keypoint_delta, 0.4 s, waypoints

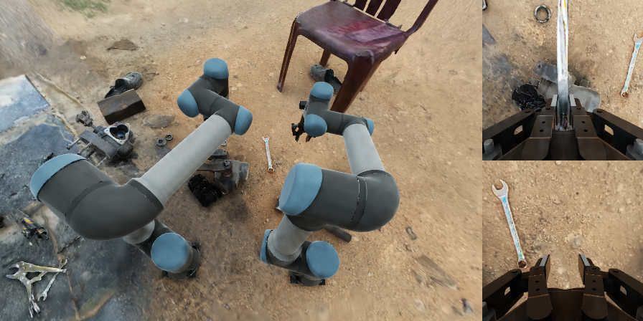R 304 878 631, 0 100 -1, 99 0 -11, 36. L -66 766 602, 0 100 0, 98 0 21, 12. Camera 1072, 2 87 50, 100 -2 0

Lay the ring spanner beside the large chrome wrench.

R644450432500500521500500484 L617532517490501494511501502
